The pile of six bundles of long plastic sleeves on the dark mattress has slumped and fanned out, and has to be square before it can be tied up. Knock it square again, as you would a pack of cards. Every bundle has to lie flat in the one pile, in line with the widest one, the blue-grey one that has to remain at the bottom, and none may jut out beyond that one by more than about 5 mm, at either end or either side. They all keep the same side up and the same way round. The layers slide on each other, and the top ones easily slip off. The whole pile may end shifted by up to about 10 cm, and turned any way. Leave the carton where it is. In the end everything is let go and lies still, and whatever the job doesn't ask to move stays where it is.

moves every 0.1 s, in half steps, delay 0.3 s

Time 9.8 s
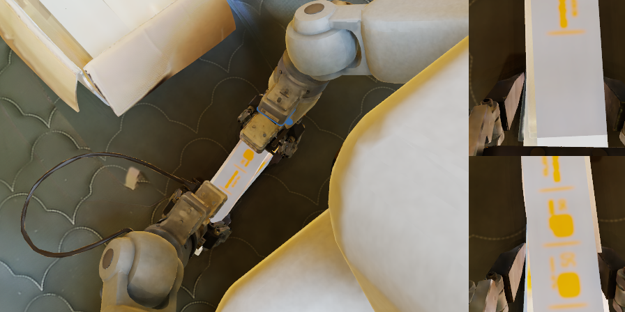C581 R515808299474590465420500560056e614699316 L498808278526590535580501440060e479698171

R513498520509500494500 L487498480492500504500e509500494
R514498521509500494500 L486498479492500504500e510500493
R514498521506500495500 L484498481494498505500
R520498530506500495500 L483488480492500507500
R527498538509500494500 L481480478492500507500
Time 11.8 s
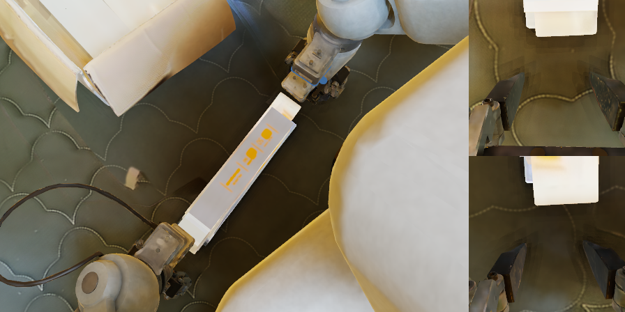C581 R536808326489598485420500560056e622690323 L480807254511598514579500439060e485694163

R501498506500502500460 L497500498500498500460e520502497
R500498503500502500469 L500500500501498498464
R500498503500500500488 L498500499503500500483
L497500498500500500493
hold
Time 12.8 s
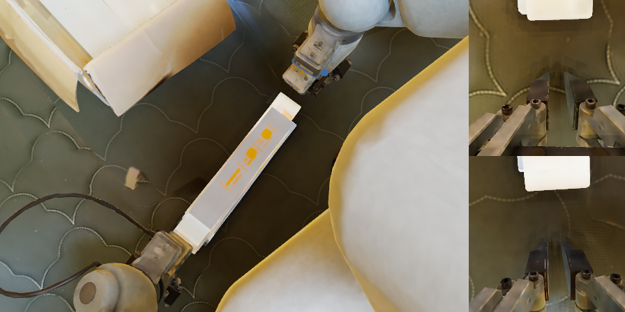C581 R536808329489598485420500560014e622690324 L480807252511598514580500439014e488694162

R470502463 L532500537
R474502461 L531500536e538522526
R486502475 L519500522e542518517
R488502476 L517500520
R488502476 L514502515
R484502471 L519500522
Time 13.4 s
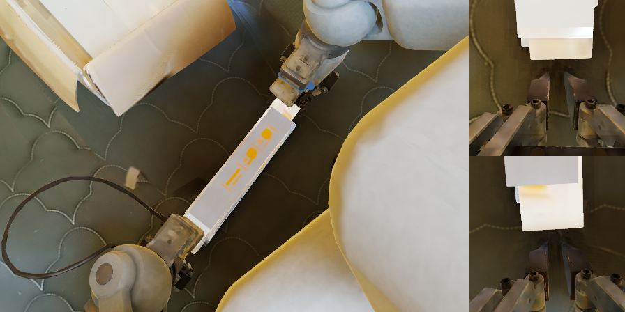C581 R531808323489598486420500560014e619693322 L485807259511598515579500439014e492698167

R493502482 L515498514e538510513
R496502485 L512500511e543510512
R495502484 L514500511
R490502480 L512500511
R491502478 L514498515
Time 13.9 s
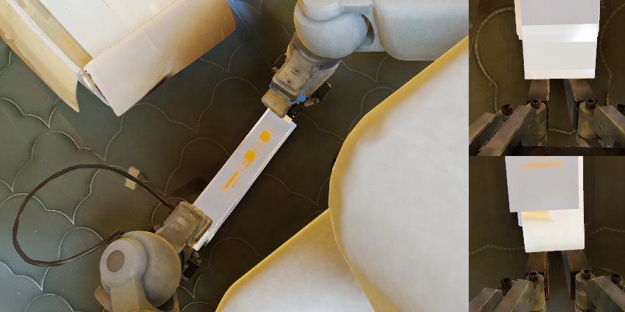C581 R528808320489598486420500561014e617694321 L487807263511598514579500439014e498700170

R490502480 L517498518e523506512
R493502482e496512482 L516498515e526506512
R495500486e499510484 L511498508
R497500488 L508500503
R496500489 L508500503
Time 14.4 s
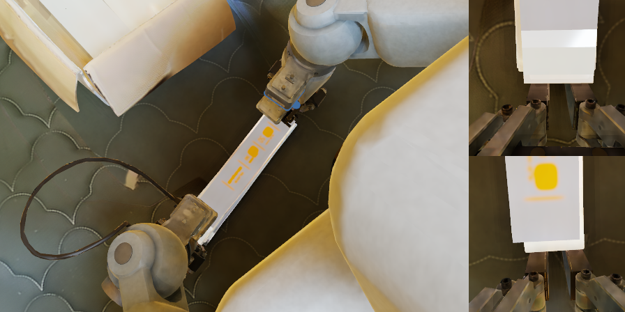C581 R526808317489598486420500560014e616695320 L489807265510598514580500439014e502701172

R496500489 L508500503
R497500490 L508498503
R497500490 L508498503
R497500490 L506498502
R497500490 L505498504
R502500501 L498498496
R509500512 L491498488
R513500510 L488498489
R516502512 L484500488
R515502506501502498522 L486500492500500503522
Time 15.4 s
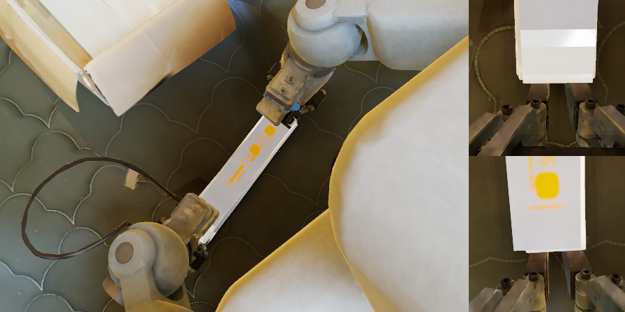C581 R526808317489598485420500560014e617696319 L489807265512598515579499439014e503702173

R512500504501502498522 L486502495499500502522
R509500504502500501540 L490500497499500502540e506500502
R506500505502500501540 L488500496499500502540e507500500
R505502506501502498537 L494502495500498500536
R502502507501502498520 L492502494499498502519
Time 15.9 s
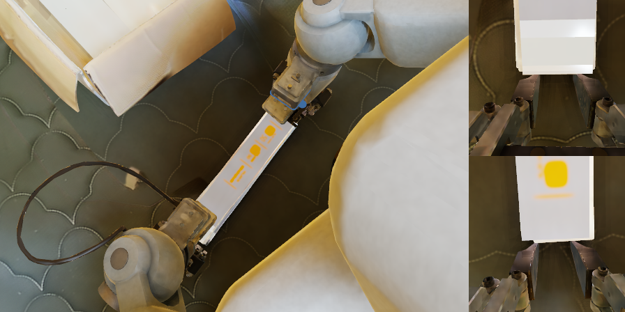C581 R529808317489598485420500560042e618695319 L488807264512598515579500439041e503701172

R502502507501500498508 L494502495499500502508
R504502508 L495502496
R502500507
R503500502
hold
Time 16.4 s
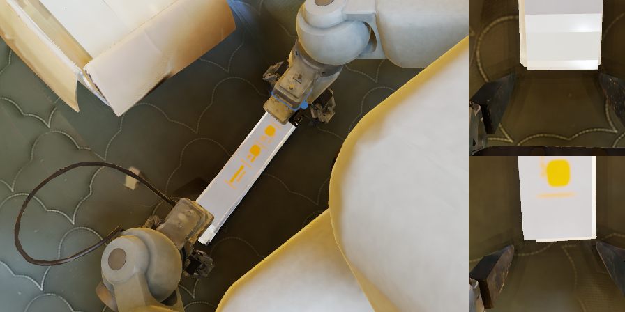C581 R529808317489598485420500560079e619695319 L487807263511598515579500439077e504701172

R496500495504500498500 L504500508496500505500
R493500490506500495500 L509500514492500507500
R486498479506498495500 L519498522495500504500
R486498482505498496500e487518478 L514498518495500504500
R488498486505500496500e491518476 L512500511495500504500
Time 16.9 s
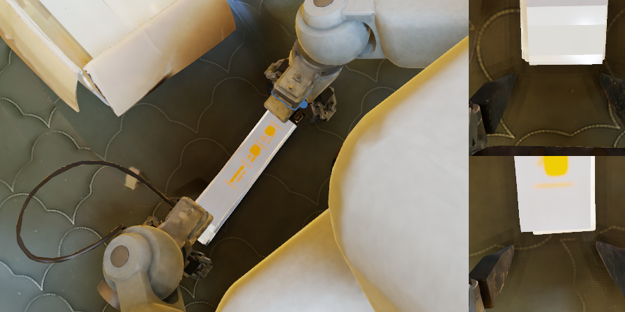C581 R530808318491599488421500561079e618695319 L487808263509599512579500439077e504702173

R489498484505502496500 L514500515495500504500e522510524
R488498486505500496500 L513500512494500505500e527510528
R490498483504498498500 L512498514
R493498490503500500463e496510482 L507500508497500500464
R496498495500500500463e498508483 L503500502498500499464
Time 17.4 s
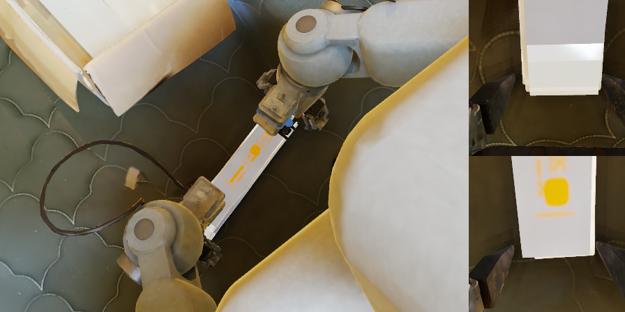C581 R527808315496600494421500561079e615699315 L490807267504600506579501439077e506704178

R496498495497500500473 L503500502500500500474
R497498500500500500491 L503500502500500500485
R497500500500500500494 L503500502500500500484
R498500499500500500494 L503500502500498500484
R498500499500500500494
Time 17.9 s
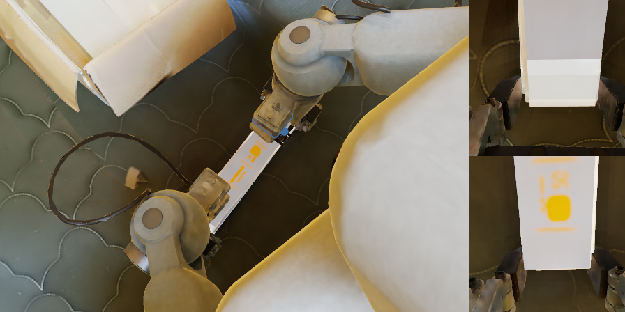C581 R527808314496600495420500560048e614700313 L490807268504600505579500439058e507705180

R498500499500500500504
hold
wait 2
R500500497500500500520 L502500501500500500514
R500500497500500500520 L502500501500500500511
R503500500500500500516 L500500500500500500508
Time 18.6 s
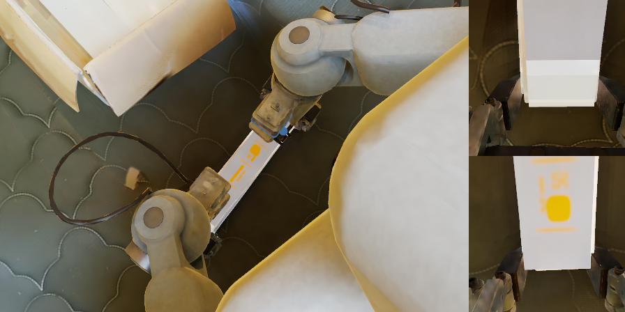C581 R526808314496600496420500560048e613700313 L490807268504600505580500440058e507705181

R503500502500500500505 L497500498
L497500498
hold
hold
R499482502498500503516 L497482498504500498516
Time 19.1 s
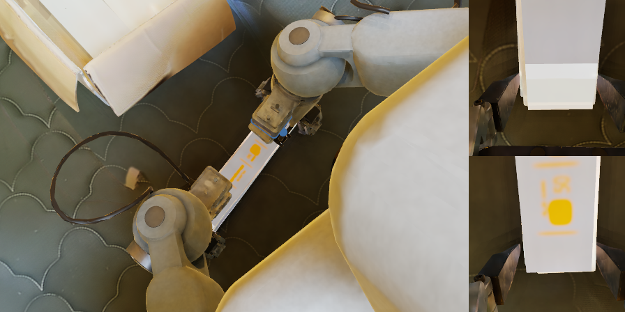C581 R526808314496600495420500560067e614700313 L491807268504600505580500440067e507705180

R499464502495500504516 L497464498506500495516
R503444510487500510529 L490444493514500491529
R505434514480500517521e552472504 L489432492522500484521
R521434538474502521513e565462506 L472434471526500482514
R529438542470502523500 L462436461530500480500
R538456559478502519500 L454454448525498484500
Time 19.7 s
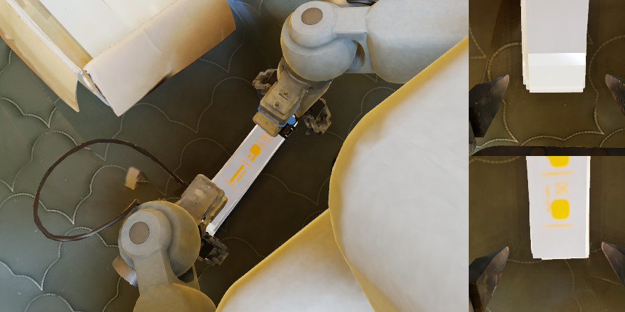C581 R527800313491599487420500560093e619697315 L491800267511599512579499439092e507702174

R535474554482502514500 L454472451520498487500
R532486544484502511500 L464482458516498489500
R525492534490502507500 L472492467509498494500
R522498527491502506500 L479498472506500495500e488482479
R518498519491500506500 L484498478508500493500e486484482
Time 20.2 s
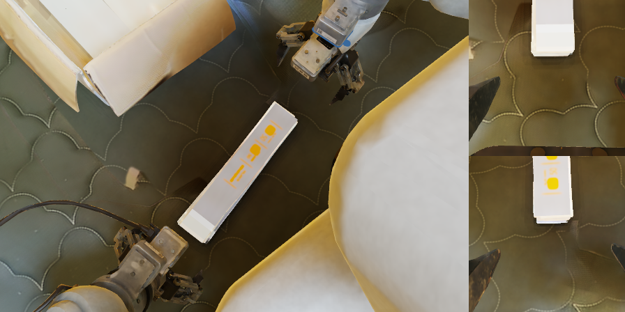C581 R533787324473590465420499560101e631688318 L483787258528589536579500439100e505692158

R520502523492502504500 L481500476506500495500
R514500518495502504500 L487502480506500495500
R512500517495500504500 L488502483505500496500
R511500516495500504500 L488502483504498498500
R511502518496502502500 L489500484504498498500
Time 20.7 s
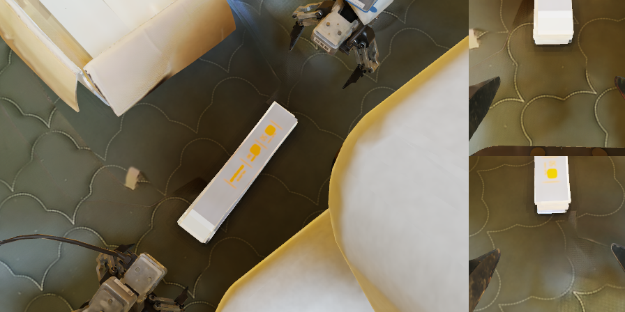C581 R537786328468585459420500560101e633685320 L479786253532585542579500439100e503688154

R511500516496502502500 L489500484504500495500
R507500510e500490513 L491500488
R505500506e500492513 L492502494
hold
hold
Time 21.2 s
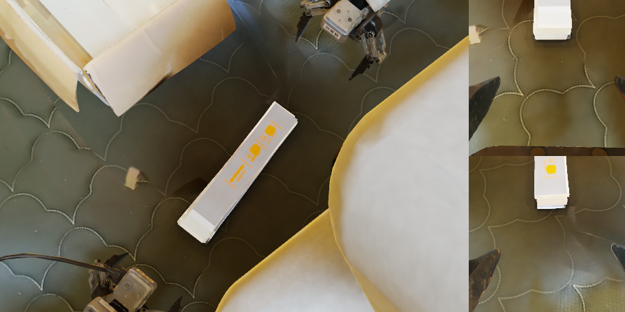C581 R539786331465583455421499561101e633685321 L477786250535582545579500439100e503686153

hold
hold
hold
hold
hold
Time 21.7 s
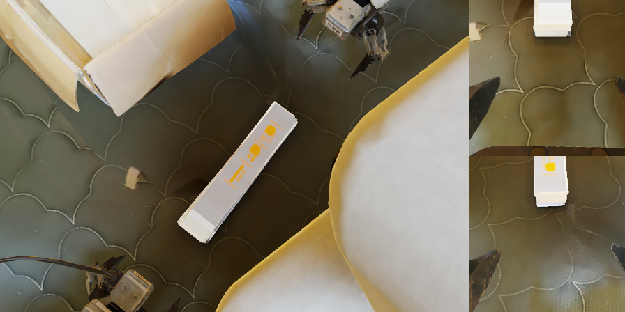C581 R540786331466583455421500561101e633684322 L477786250535582545579500439100e502686152

hold
hold
hold
hold
hold
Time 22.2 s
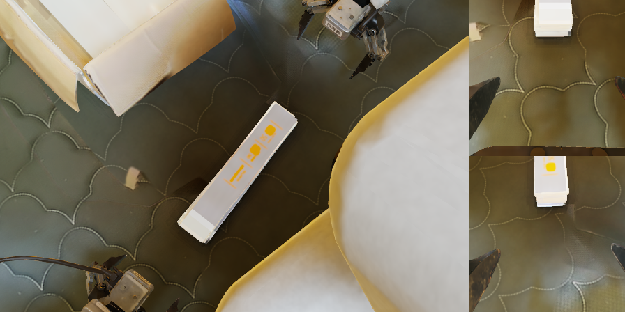C581 R540786331466583455421500561101e633684322 L477786250535582545579500439100e502687153

hold
hold
hold
hold
hold
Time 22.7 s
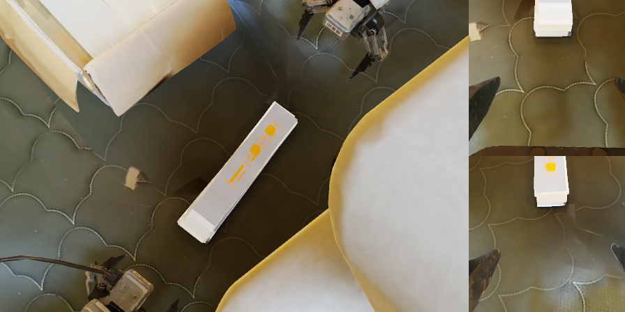C581 R540786331466583455421500561101e633684322 L477786250535582545579500439100e502687153

done
